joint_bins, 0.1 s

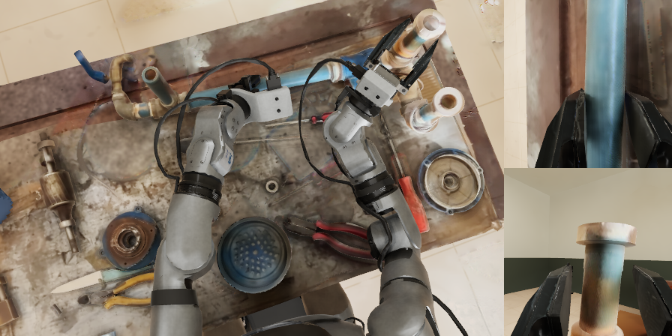R joints -43 -28 9 21 5 -6 -67, 384 -320 195, 47 -72 52, -84 -55 0, 44. L joints -94 2 -82 75 -24 2 -34, 442 -96 28, 50 -54 -68, -79 5 -62, 28. Camera 160 3 761, 19 -6 -98, -30 -95 0

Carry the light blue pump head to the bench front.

127 126 128 121 131 135 128 0 125 126 129 135 127 126 124 0
